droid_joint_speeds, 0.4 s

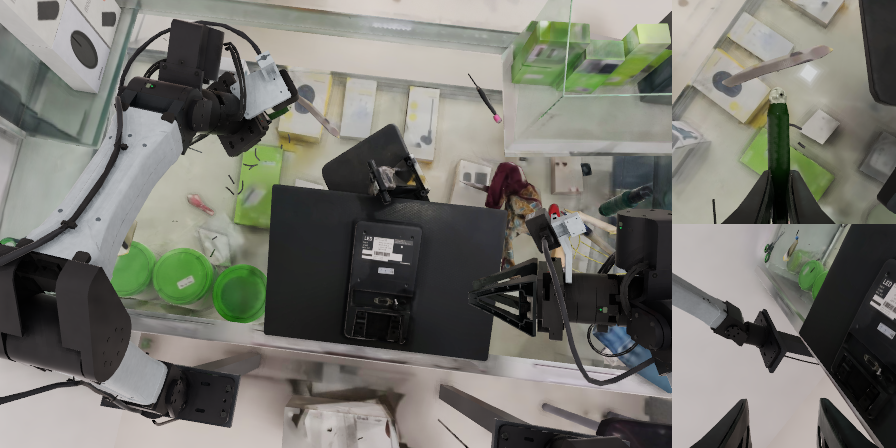R joints 13 73 56 -50 -66 -3, 209 -104 231, -6 92 -38, 48 -31 -82, 35. L joints -4 106 82 -41 19 46, 434 230 121, 37 -34 -86, -78 -62 -9, 9. Camera 138 66 835, 20 3 -98, 16 -99 0

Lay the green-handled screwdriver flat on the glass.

[0.00, 0.00, 0.00, 0.00, 0.00, 0.00, 0.64, 0.11, 0.24, 0.25, 0.01, -0.10, -0.37, 1.00]
